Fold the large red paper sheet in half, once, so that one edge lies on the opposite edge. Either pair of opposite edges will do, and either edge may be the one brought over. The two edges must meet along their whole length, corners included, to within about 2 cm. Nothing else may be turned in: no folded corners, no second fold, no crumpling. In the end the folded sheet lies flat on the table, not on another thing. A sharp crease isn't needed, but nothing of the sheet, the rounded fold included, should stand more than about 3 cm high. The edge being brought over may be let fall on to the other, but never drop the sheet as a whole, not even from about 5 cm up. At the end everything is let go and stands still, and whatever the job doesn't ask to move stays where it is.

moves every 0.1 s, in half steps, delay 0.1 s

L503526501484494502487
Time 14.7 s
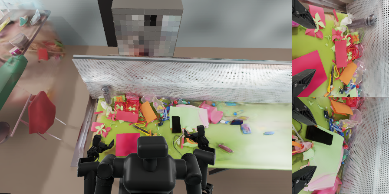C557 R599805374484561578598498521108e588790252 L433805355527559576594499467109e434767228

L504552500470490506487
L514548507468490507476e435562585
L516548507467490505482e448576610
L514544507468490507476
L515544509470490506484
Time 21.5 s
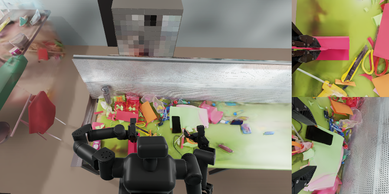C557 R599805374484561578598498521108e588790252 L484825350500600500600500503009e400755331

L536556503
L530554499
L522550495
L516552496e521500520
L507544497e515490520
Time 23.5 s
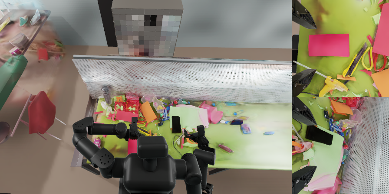C557 R599805374484561578598498521108e588790252 L485819350500600500600500503108e401741339

hold
hold
hold
hold
hold
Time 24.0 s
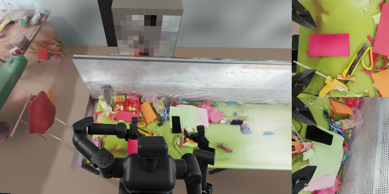C557 R599805374484561578598498521108e588790252 L485819350500600500600500503108e401741339

hold
hold
hold
hold
hold
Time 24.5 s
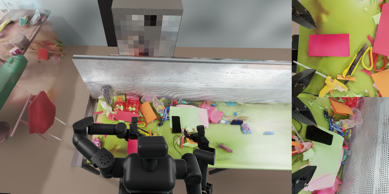C557 R599805374484561578598498521108e588790252 L485819350500600500600500503108e401741339

hold
hold
hold
hold
hold
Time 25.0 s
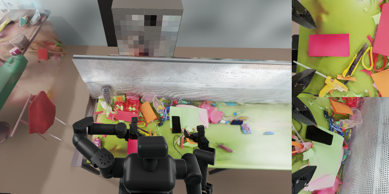C557 R599805374484561578598498521108e588790252 L485819350500600500600500503108e401741339

done
